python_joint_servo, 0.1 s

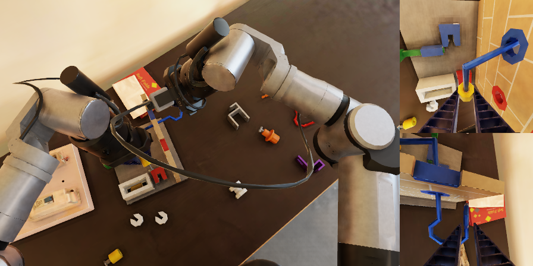R joints 88 -166 -119 -71 -101 68 -154, 551 -76 117, 27 50 -82, 91 14 38, 21. L joints 67 176 89 -64 129 81 47, 425 30 102, -9 -26 -96, 2 -97 26, 24. Camera 191 -20 810, 32 -14 -94, -39 -92 0
right.servo_j([1.535, -2.906, -2.085, -1.240, -1.754, 1.183, -2.695])
right.gripper.move(0.021)
left.servo_j([1.167, 3.069, 1.553, -1.116, 2.258, 1.418, 0.819])
left.gripper.move(0.024)

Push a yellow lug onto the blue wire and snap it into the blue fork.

right.gripper.move(0.022)
left.gripper.move(0.000)
